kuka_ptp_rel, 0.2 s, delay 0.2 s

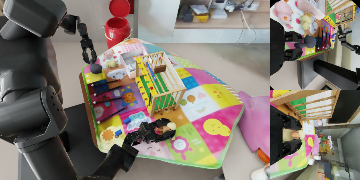R joints -10 -41 60 -80 -40 -34 -38, 490 -240 74, 99 1 -15, 2 -100 0, 40. L joints -11 66 -62 -40 43 -68 -74, 179 414 42, -5 -79 -61, -100 7 0, 24. Camera 189 -481 915, 19 53 -83, 94 -34 0

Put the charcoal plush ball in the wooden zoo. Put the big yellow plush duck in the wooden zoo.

R: PTP_REL {A1 0.16, A2 -0.87, A3 0.02, A4 -1.59, A5 -0.01, A6 0.58, A7 -0.71}
R: GRIP(0.0)
L: PTP_REL {A1 0.38, A2 1.57, A3 -0.10, A4 -2.11, A5 0.00, A6 0.61, A7 0.75}
L: GRIP(0.0)
